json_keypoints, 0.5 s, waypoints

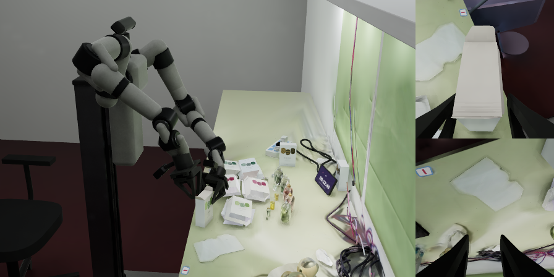R 305 -431 188, 32 -9 -94, 28 96 0, 32. L 324 -259 79, -28 -83 -48, -95 31 1, 51. Camera 471 -1756 857, -9 94 -34, 100 9 0
{"right": {"points": [266.3, -420.0, 301.3, 297.6, -455.6, 188.1, 311.9, -406.0, 188.2]}, "left": {"points": [357.5, -159.2, 137.0, 290.7, -248.2, 79.8, 358.2, -270.1, 79.1]}}

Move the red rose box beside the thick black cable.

{"right": {"points": [266.3, -419.9, 301.3, 297.7, -455.1, 188.1, 311.8, -406.5, 188.2]}, "left": {"points": [357.0, -165.0, 118.6, 291.9, -254.6, 61.7, 354.9, -275.6, 61.6]}}
